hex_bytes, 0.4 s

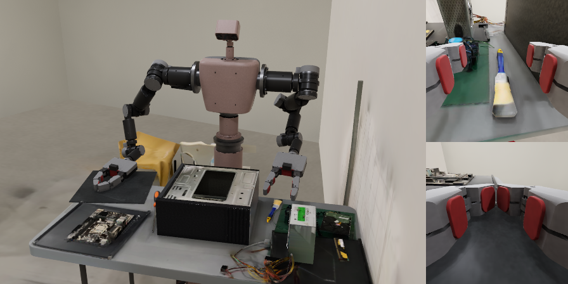R -551 885 1789, -36 10 -93, -93 -2 36, 10. L 288 840 1639, -35 31 -88, -93 0 37, 106. Camera 912, 0 34 94, 100 0 0

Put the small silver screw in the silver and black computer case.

7E282D7F749A7F3869E9280080080080080080000C
